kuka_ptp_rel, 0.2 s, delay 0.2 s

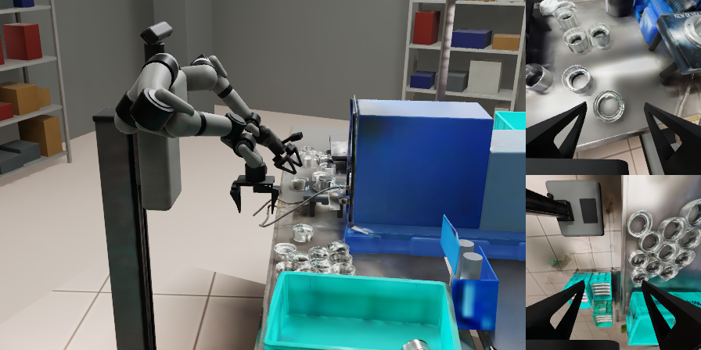R joints -54 74 -74 -142 -7 59 -58, 307 -186 191, 1 -2 -100, 100 -1 1, 89. L joints -6 93 -40 -96 72 -9 -14, 386 479 85, 70 -14 -70, -20 -98 0, 89. Camera 499 -1749 869, -10 93 -34, 99 11 0

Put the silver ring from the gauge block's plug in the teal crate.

R: GRIP(89.2)
L: PTP_REL {A1 0.20, A2 -0.14, A3 -0.05, A4 0.22, A5 -0.12, A6 -0.44, A7 -0.10}
L: GRIP(89.9)
